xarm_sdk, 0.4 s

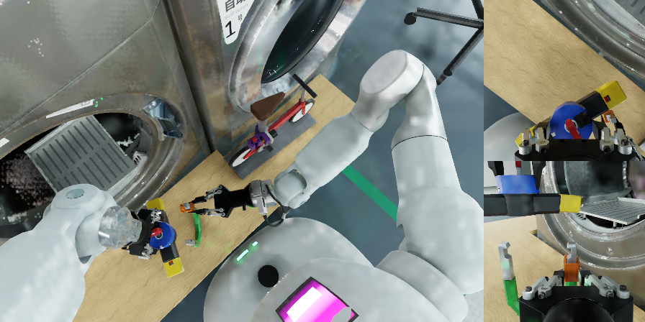R 396 41 343, 52 79 -32, 83 -55 0, 24. L 364 136 474, -6 -6 -100, 65 -76 1, 62. Camera 203 13 1180, 23 -20 -95, -66 -75 0
right.set_servo_cartesian([396.0, 40.7, 343.3, -179.3, -71.3, 55.6])
right.set_gripper_position(205)
left.set_servo_cartesian([364.0, 136.0, 473.8, 179.6, 4.7, 40.9])
left.set_gripper_position(532)

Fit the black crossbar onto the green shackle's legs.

right.set_servo_cartesian([396.0, 40.7, 343.2, -179.1, -71.2, 55.4])
right.set_gripper_position(62)
left.set_servo_cartesian([365.9, 99.9, 467.7, 178.9, 5.2, 31.3])
left.set_gripper_position(396)
